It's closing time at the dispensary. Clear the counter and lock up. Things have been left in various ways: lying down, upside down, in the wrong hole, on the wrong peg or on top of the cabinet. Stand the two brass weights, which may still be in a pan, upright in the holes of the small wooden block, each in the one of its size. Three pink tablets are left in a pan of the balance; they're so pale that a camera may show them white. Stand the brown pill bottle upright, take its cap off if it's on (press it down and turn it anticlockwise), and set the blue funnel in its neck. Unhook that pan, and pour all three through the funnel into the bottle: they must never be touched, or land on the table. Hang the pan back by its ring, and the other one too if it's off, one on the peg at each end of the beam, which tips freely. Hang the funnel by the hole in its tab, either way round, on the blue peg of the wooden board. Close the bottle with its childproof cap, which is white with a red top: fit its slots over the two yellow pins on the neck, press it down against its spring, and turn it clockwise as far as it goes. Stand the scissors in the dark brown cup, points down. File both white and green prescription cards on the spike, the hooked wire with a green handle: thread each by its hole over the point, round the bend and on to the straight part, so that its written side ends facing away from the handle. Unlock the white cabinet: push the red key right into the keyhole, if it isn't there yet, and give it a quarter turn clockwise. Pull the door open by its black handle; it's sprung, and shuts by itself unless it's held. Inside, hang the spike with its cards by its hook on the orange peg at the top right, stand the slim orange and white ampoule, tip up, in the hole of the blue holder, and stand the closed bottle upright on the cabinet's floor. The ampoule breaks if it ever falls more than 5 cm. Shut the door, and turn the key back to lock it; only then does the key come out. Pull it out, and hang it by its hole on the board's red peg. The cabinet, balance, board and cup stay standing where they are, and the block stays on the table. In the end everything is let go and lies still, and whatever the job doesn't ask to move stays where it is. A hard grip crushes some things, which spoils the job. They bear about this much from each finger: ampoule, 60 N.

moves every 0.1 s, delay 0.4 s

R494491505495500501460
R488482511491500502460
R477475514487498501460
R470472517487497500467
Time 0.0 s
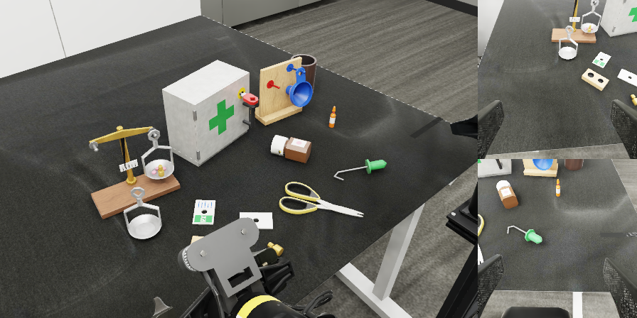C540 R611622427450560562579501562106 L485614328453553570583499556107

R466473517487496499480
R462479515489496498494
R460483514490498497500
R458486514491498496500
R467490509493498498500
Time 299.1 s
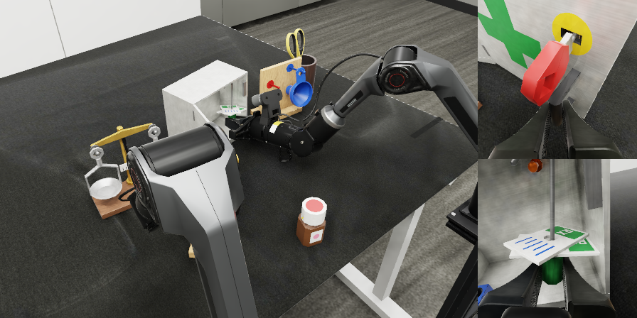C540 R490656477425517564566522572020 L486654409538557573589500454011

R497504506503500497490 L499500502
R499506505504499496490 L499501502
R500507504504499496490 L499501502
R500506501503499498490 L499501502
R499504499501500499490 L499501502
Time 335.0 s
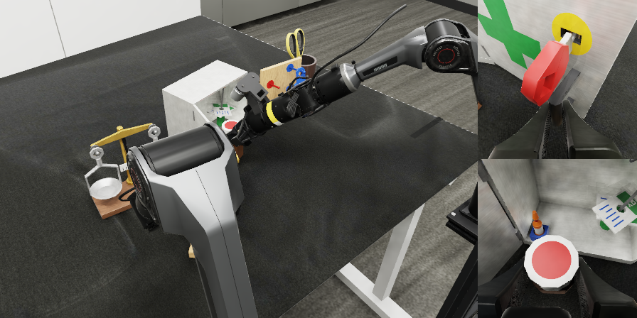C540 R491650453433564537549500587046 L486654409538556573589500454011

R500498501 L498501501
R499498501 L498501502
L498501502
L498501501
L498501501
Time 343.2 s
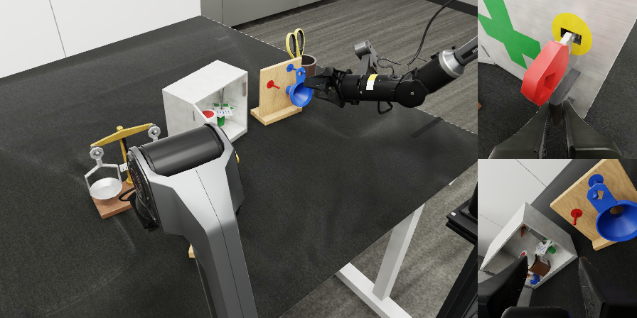C540 R540629472422529555556572542054 L486654409538556573589500454011

R503493502501502503500 L498501501
R501493502 L498500501
R501494502 L498501501
R501494501 L498501501
R501494501 L498501501
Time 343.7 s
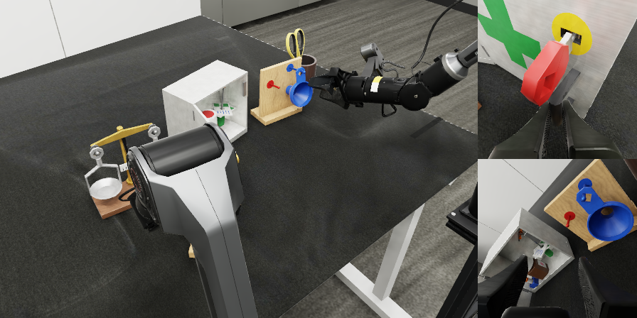C540 R542629473423528558556574538054 L486654409538556573589500454011

R501495501 L498501501
R500497501 L498500501
L498501501
L498501501
L498500501
L498501501
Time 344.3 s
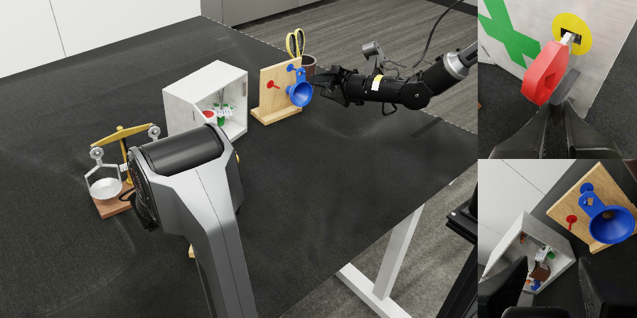C540 R543628473423526558555574539054 L486654409538556573589500454011

L503499503500494501500
L509497504500488501500
L517497508500482502500
L521497510500479502500
L523497513500476501500
L523497515500475501500
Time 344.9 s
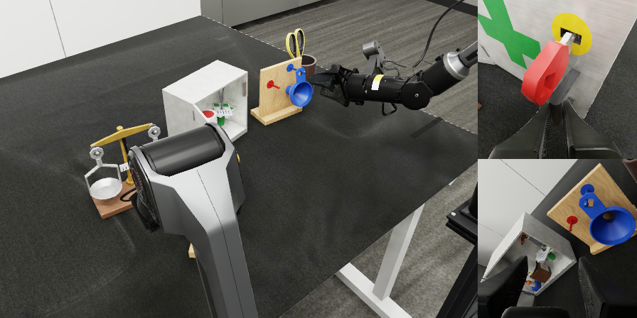C540 R543628473423526559554574539054 L488654410535556575590500457011

L523499520499479501500
L524501524499483500500
L518501519499490500500
L518501523500497500500
L521501526500502501500
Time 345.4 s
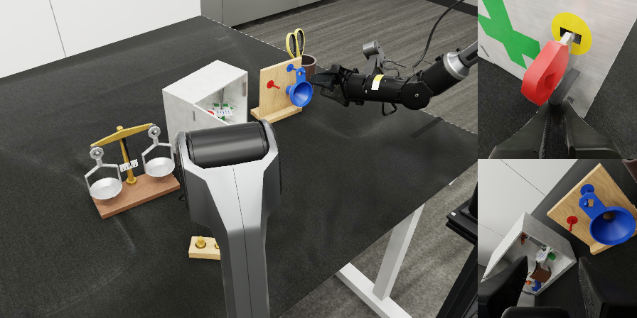C540 R543628473423526559554574539054 L499654417510557581599500488011

L518501523500503501500
L516501525500503501500
L516501529500504501500
L513501525500504501500
L510501528500503501500
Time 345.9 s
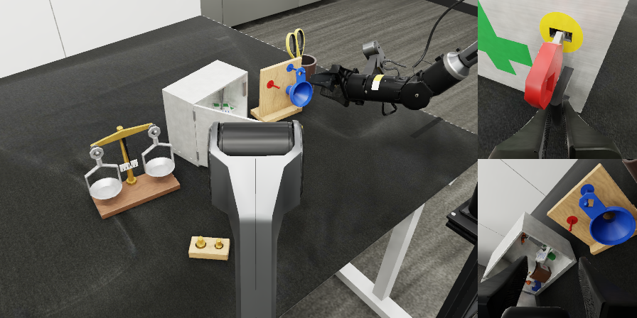C540 R543628473423526559555574539054 L508654426505558582600500494011

L510501532
L507501526499502501500
L503501528
L500501533
L499501527
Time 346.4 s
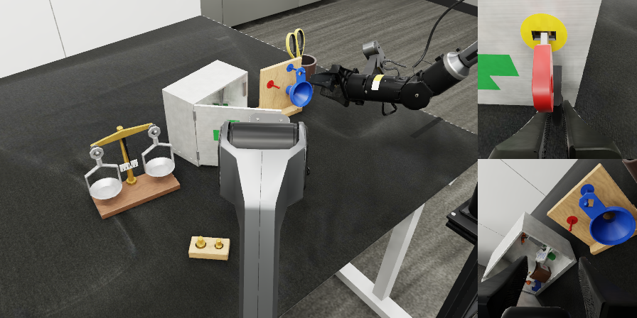C540 R543628473423526559555574539054 L514654440508557582600500490011

L493501528500499501500
L486501531500498502500
L485501529500497502500
L484501530499495502500
L482501531499494501500
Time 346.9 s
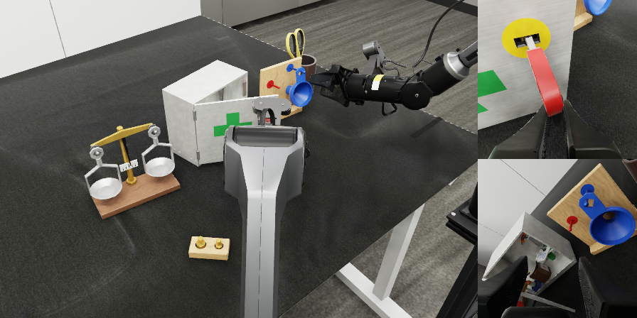C540 R543628473423526559555574539054 L515654452509558581599500490011

L484501526499493501500
L485501523500491501500
L488500520500490501500
L490500516500491501500
L488500513500490501500
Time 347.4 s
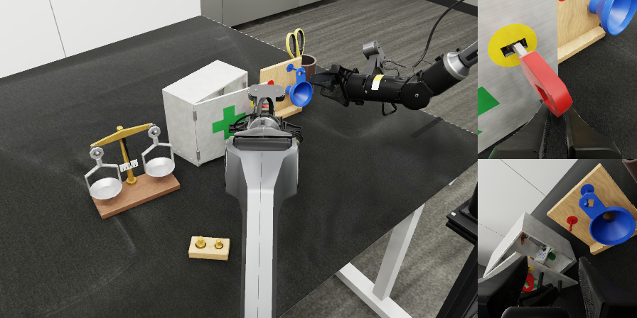C540 R543628473423526559555574539054 L512654467504558582600500495011

L489500510500491501500
L490500508500492502500
L492500506500494501500
L492499506500494501500
L493499506500494501500
